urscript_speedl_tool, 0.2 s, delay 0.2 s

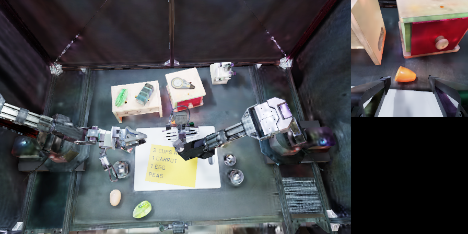R 21 925 373, -8 61 79, 99 -1 11, 61. L -109 777 249, 98 18 -2, 18 -98 0, 39. Camera 972, 1 92 40, 100 -1 0

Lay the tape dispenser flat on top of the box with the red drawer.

speedl(in_tool([0.062, 0.150, -0.113, 0.00, 0.00, 0.00]), a=5) # right
rq_move(1) # right
speedl(in_tool([0.000, 0.000, 0.000, 0.00, 0.00, 0.00]), a=5) # left
rq_move(93) # left
